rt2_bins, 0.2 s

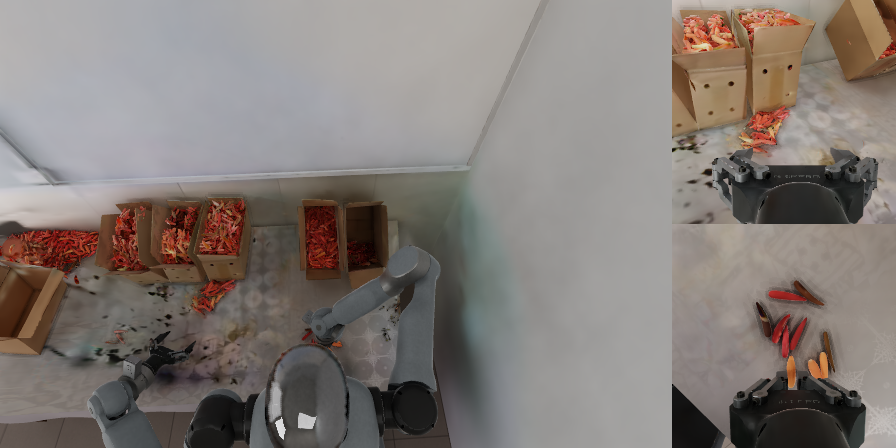R 271 -32 38, -1 -1 -100, 75 -66 0, 11. L 302 467 192, 76 -31 -57, -38 -93 0, 102. Camera -84 -37 1446, 55 -4 -83, -6 -100 1

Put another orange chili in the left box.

0 146 129 156 130 124 133 236 128 128 128 128 128 128 0
